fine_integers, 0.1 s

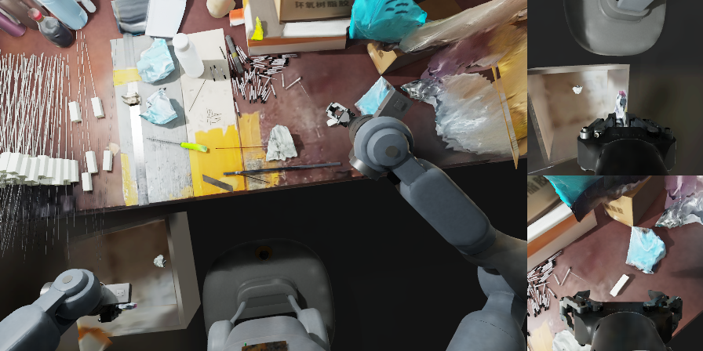R 527 -278 842, 39 -10 -91, -60 -78 -17, 103. L 100 417 678, -36 12 -93, -93 1 36, 18. Camera 334 -26 1646, 9 -2 -100, -13 -99 1
52740,-27759,84151,-28573,10243,-6424,10265,9965,41654,67814,20350,-20973,-5116,1839

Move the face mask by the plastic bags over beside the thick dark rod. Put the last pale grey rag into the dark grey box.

54202,-33893,84272,-28076,13416,-5038,10320,8481,43070,61404,20421,-21285,-5261,1242
